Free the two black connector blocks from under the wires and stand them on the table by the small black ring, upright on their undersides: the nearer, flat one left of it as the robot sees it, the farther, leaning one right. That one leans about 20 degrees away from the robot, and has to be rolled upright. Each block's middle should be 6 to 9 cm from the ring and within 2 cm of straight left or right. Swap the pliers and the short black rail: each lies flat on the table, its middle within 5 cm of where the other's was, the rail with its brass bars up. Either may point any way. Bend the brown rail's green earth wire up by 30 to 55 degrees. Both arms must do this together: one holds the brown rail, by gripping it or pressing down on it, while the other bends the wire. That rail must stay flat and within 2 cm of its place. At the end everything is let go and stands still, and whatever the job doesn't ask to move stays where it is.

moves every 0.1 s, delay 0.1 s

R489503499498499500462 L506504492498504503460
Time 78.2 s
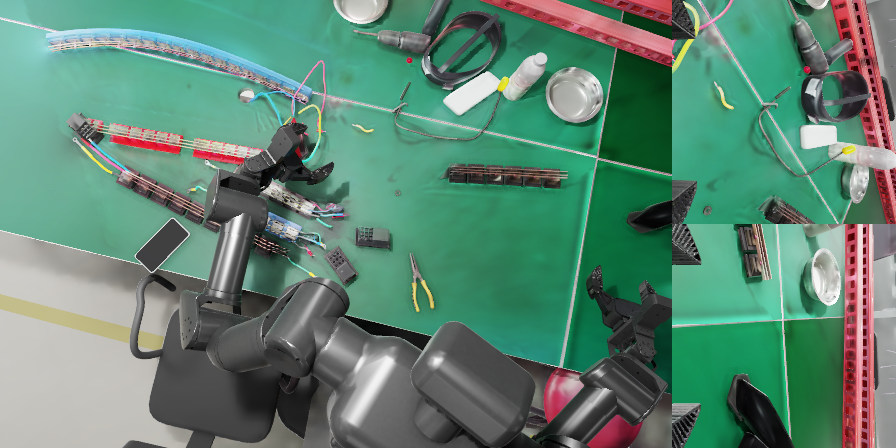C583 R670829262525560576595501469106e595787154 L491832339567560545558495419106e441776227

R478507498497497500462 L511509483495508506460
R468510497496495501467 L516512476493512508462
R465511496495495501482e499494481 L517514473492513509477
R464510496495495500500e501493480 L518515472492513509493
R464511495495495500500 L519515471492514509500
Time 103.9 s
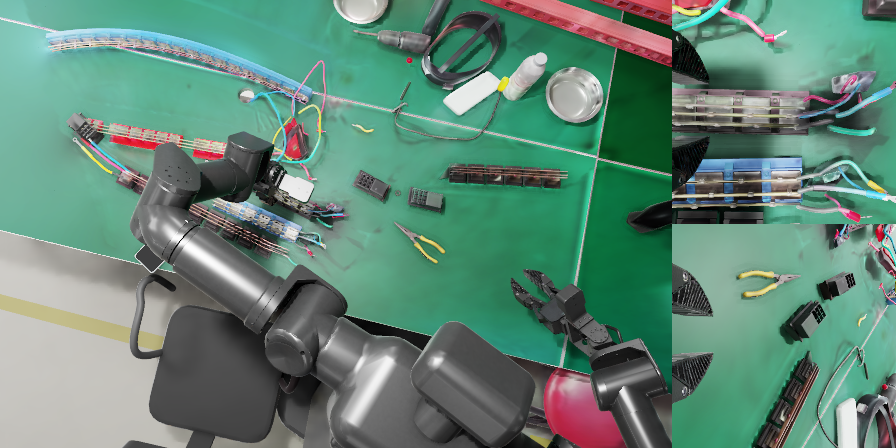C583 R610833257460571558582499558031e644746145 L459858315509600497459501409044e427721281

L498500499
hold
hold
hold
hold
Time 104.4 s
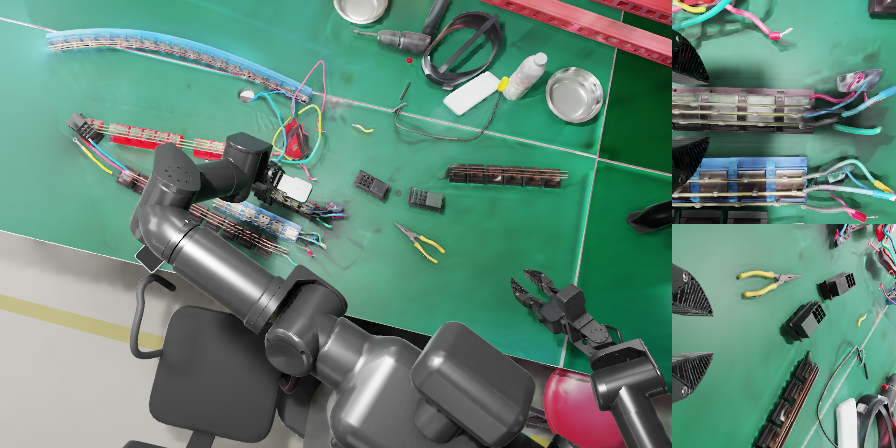C583 R610833257460571558582499558031e644746145 L459858314508600497459501409044e426722280

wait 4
L499505500
L499509500499501500500
L498512500499501500500
L500511504
L501511504
L501511502501500500500
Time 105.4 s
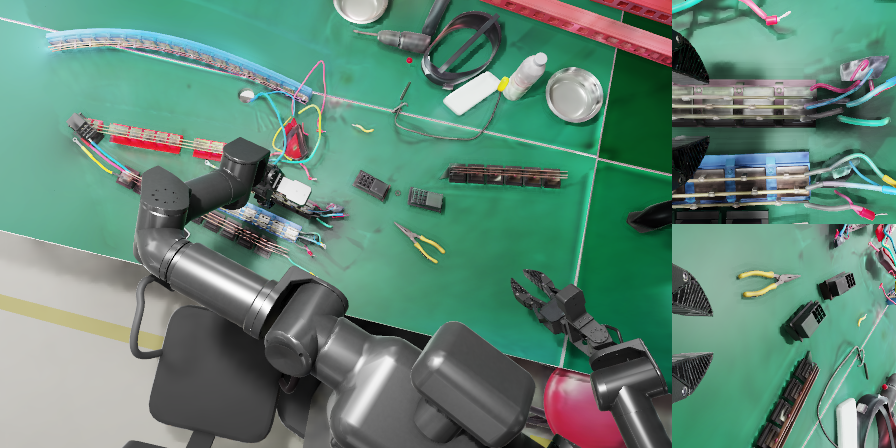C583 R610833257460571558582499558031e644746145 L458863313508600495457499410044e423732272

L501510502
L501508502
L500506502
L500505501
L500506501
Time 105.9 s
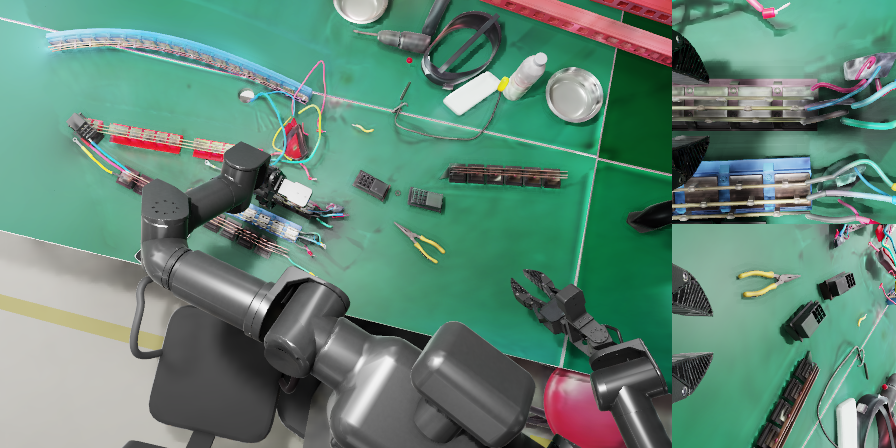C583 R610833257460571558582499558031e644746145 L458868314508600496457500410044e423739269

L500506500
L500505501
L500503501
L500502501500500500460
L499502501500500500460
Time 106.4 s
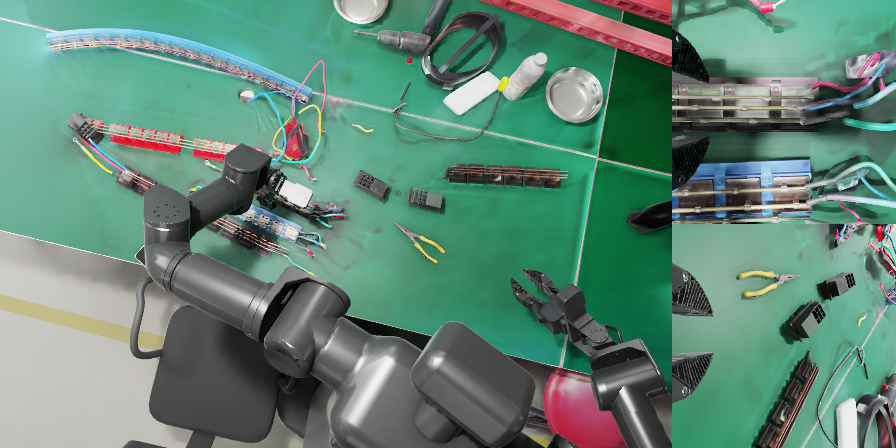C583 R610833257460571558582499558031e644746145 L459870313508600496457500410038e424742268

L499501501500500501468
L499501500500500501477
L499501500500500500477
L499501500500499500477
hold
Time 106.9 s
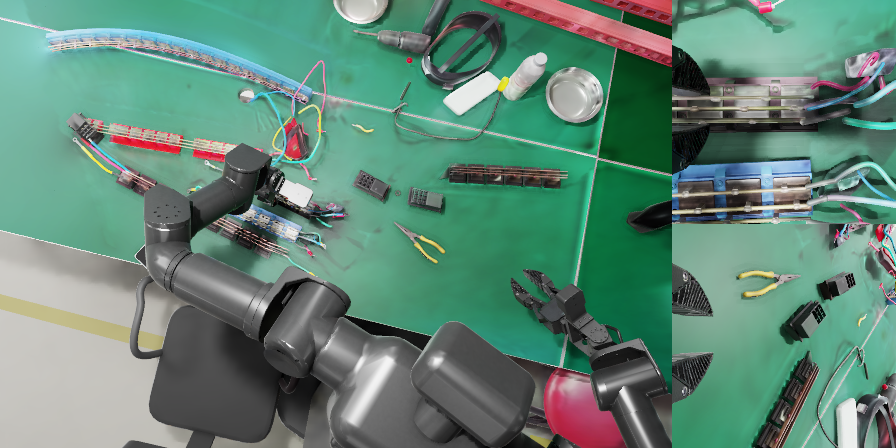C583 R610833257460571558582499558031e644746145 L459870314508600496456500410024e424742268

L505499492
L510498484
L518484481
L520471484500501500490
L523469488500503500490
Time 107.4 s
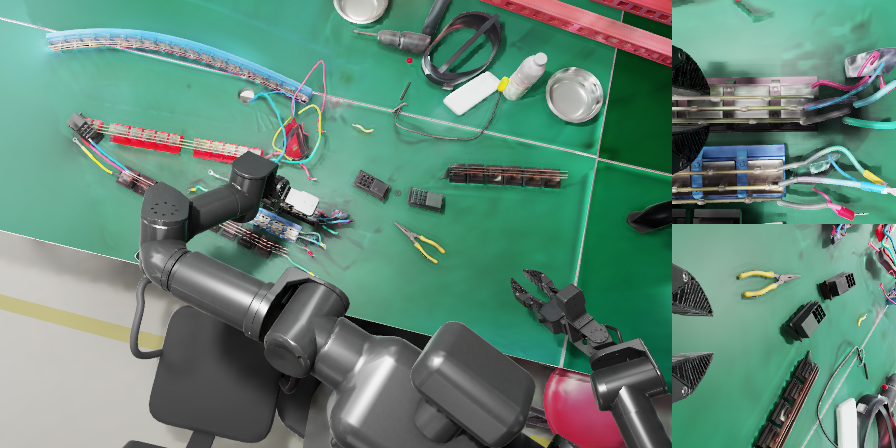C583 R610833257460571558582499558031e644746145 L464866308508600496458500409024e423738268

L523474485499503501490
L525482484
L528487483500503501490
L531493481
L534495484501501499490
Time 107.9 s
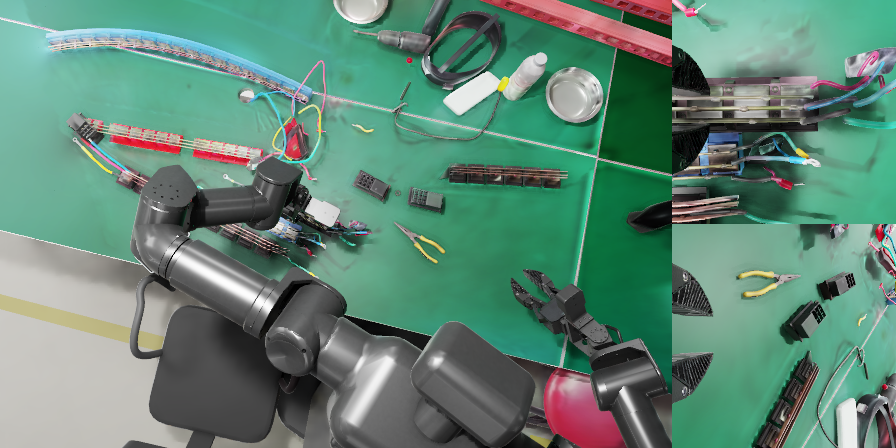C583 R610833257460571558582499558031e644746145 L476856300506600495454498411024e423730273

L534498484501501498490
L534498484
L532498485500501500490
L533498484
L533499484501501499490
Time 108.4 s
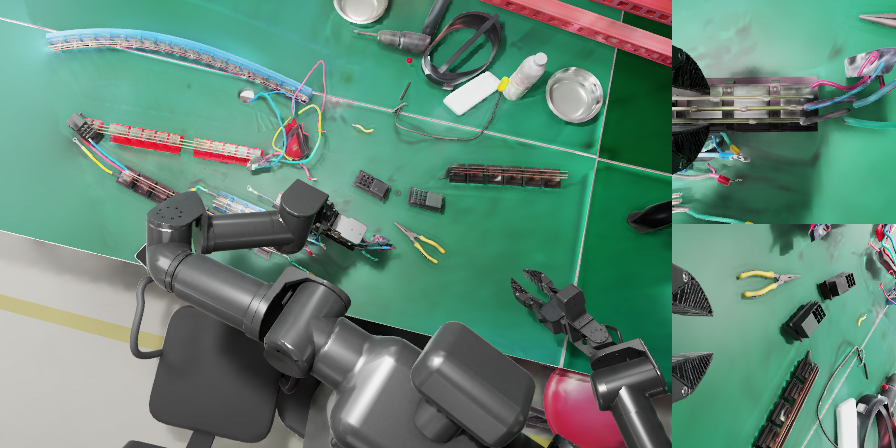C583 R610833257460571558582499558031e644746145 L491856291506600495452499412024e425745266

L533499484500502499490
L532499483
L532498484
L532498483500501499490
L532499484
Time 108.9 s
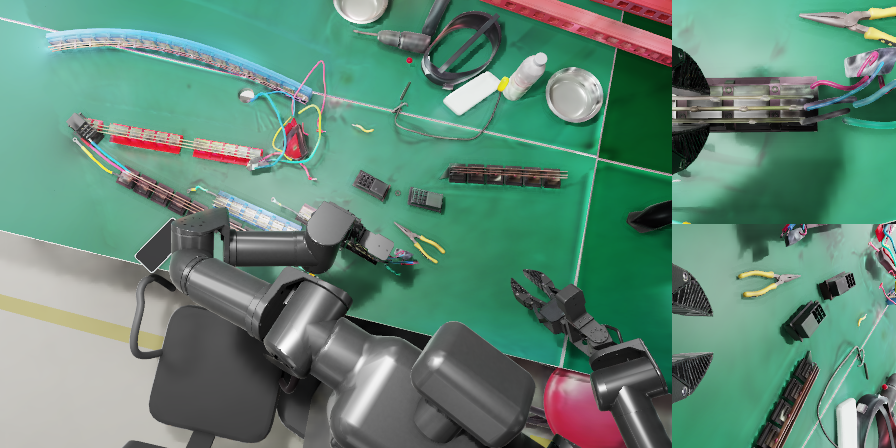C583 R610833257460571558582499558031e644746145 L506856282507600495450499413024e432759263

L532499484500501499490
L531499484500502500490
L530499484
L531499484
L531499484501501499490
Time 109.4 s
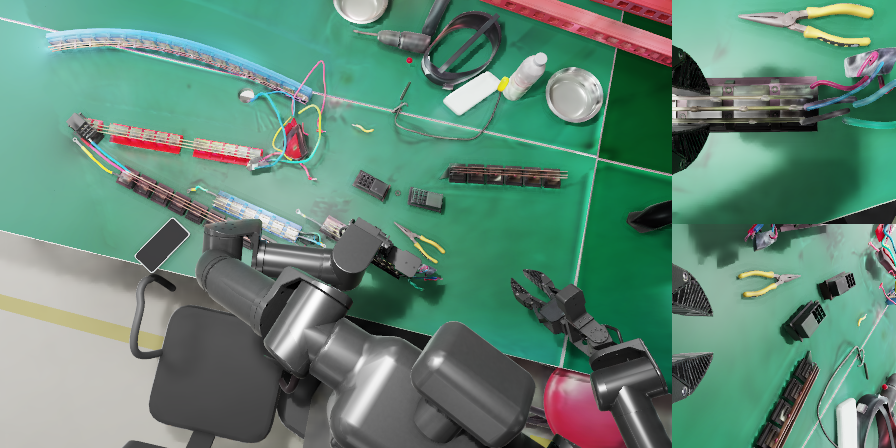C583 R610833257460571558582499558031e644746145 L522855273507600495448499414024e443771262

L531500484
L529500484500501500490
L527499485
L525500488500501500490
L524501489
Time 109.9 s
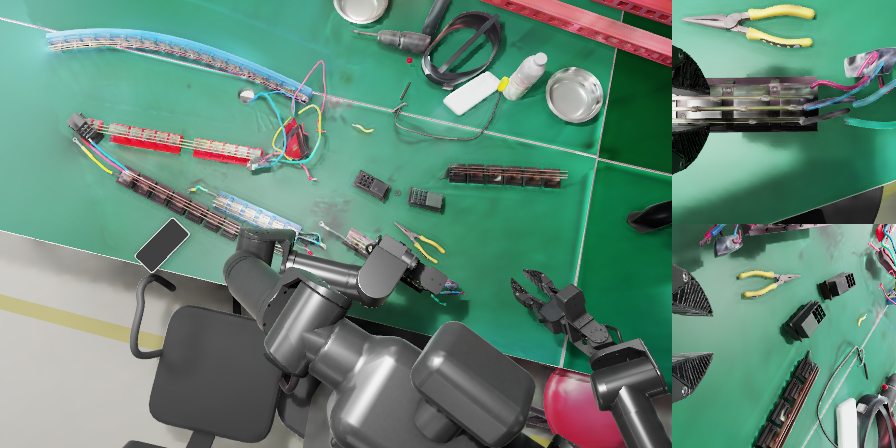C583 R610833257460571558582499558031e644746145 L536855265507600495446499416024e457779261

L522502491
L521503490501501500490e519511489
L518506491e517510487
L516509490
L514510493
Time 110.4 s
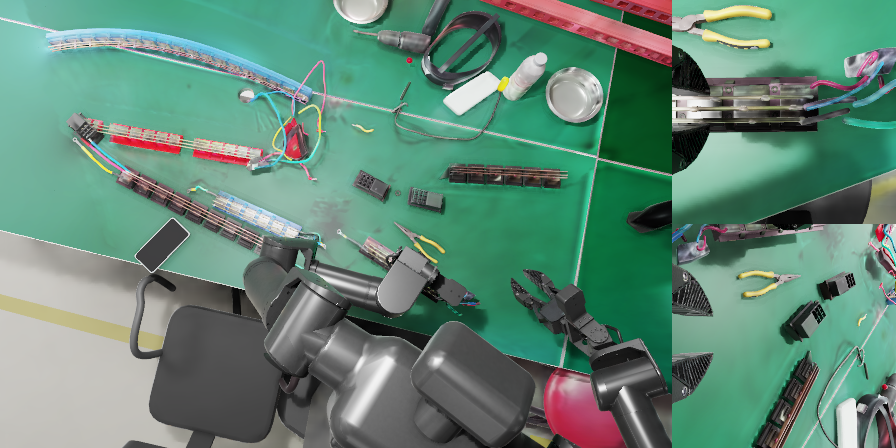C583 R610833257460571558582499558031e644746145 L546858259507600495445500416024e467784257

L514511493500501500490
L512512495
L510512496
L509511497
L508510496500501500490
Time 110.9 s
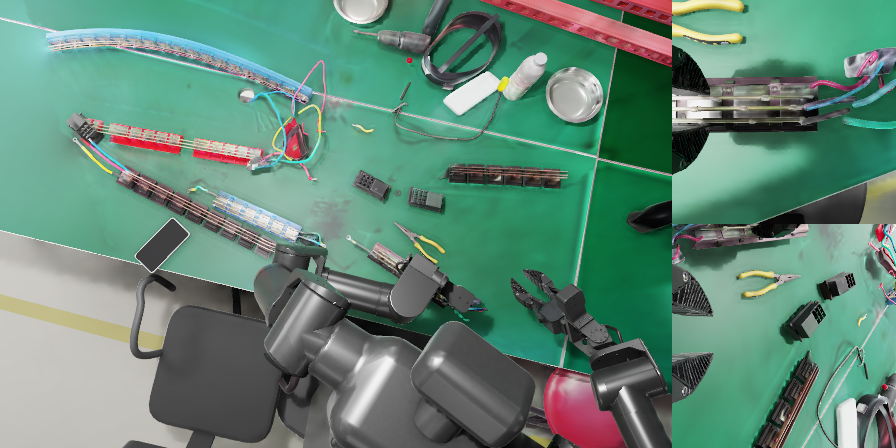C583 R610833257460571558582499558031e644746145 L552864256506600495444499417024e473787254

L505506498
L504505499
L505506499
L504506499
L502503500
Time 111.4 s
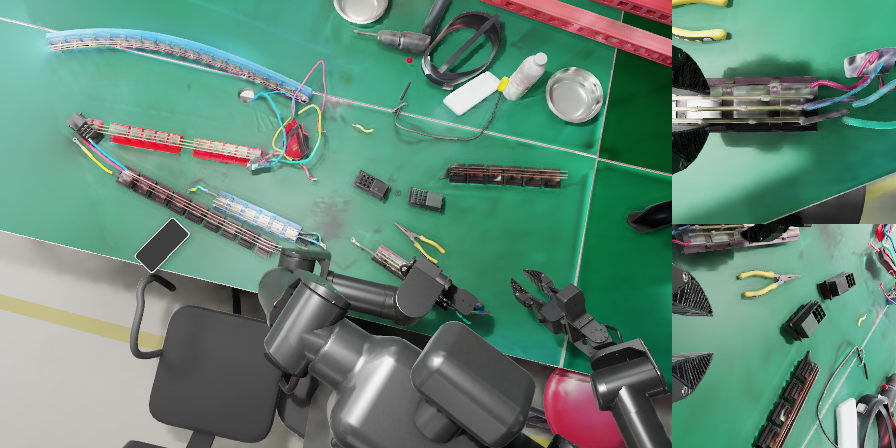C583 R610833257460571558582499558031e644746145 L555867254506600495443499418024e476788252

L502504500
L503505500
L502506500
L501504501
L501502501500500499515
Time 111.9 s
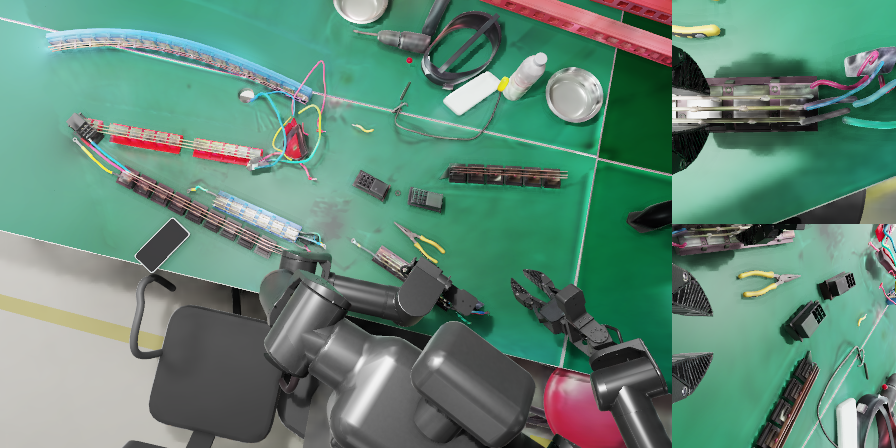C583 R610833257460571558582499558031e644746145 L555870254506600495443499418024e476788250

L501502501500500499515
L501502501501500500513
L500501501501500501505
hold
hold
